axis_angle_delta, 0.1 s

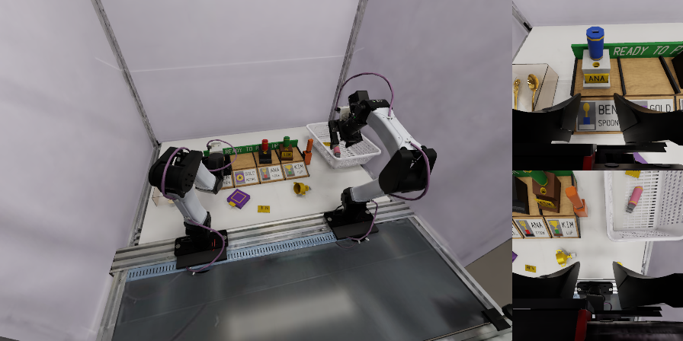R 227 -323 225, 57 0 -82, 0 -100 0, 70. L 344 214 88, 96 -2 -27, -2 -100 0, 69. Camera -432 176 756, 72 -14 -68, -19 -98 0

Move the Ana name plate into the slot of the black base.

right position: -1.7 0.6 0.4; rotation: -0.19 0.88 0.44 1.1; gripper: 7.0
left position: 0.2 0.2 0.5; rotation: -0.18 -0.64 0.74 1.5; gripper: 7.0
